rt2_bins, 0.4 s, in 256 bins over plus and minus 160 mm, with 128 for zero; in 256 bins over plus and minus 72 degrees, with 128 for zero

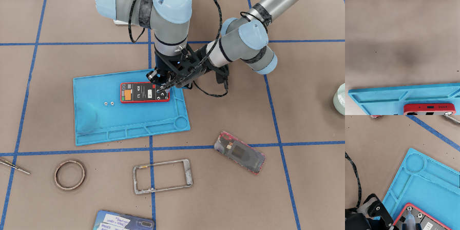R 430 44 104, 0 0 -100, 53 -85 0, 15. L 373 50 30, -1 -72 -69, 100 0 0, 22. Camera 847 -4 805, -41 7 -91, 6 100 5

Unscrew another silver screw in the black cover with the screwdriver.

0 128 127 125 128 128 130 255 128 128 126 128 128 128 191
